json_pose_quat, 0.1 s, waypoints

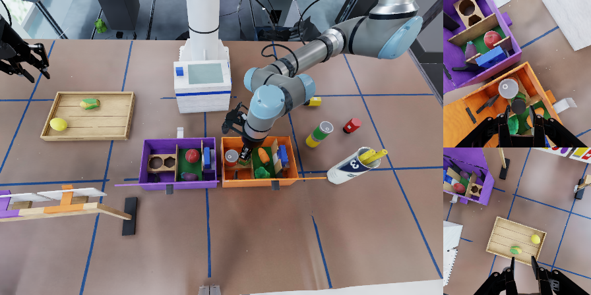R 349 -508 296, 1 0 -100, 32 -95 1, 40. L 546 142 97, 0 -1 -100, -85 53 -1, 49. Camera 850 -8 793, -43 7 -90, 7 100 5
{"right": {"position": [0.349, -0.508, 0.296], "rotation": [0.003, 0.987, 0.163, 0.002], "gripper": 0.040}, "left": {"position": [0.546, 0.142, 0.097], "rotation": [0.002, 0.487, -0.873, 0.005], "gripper": 0.049}}

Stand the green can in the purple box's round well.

{"right": {"rotation": [0.001, 0.986, 0.169, -0.002]}, "left": {"position": [0.517, 0.143, 0.156], "rotation": [0.000, 0.487, -0.873, 0.006], "gripper": 0.078}}
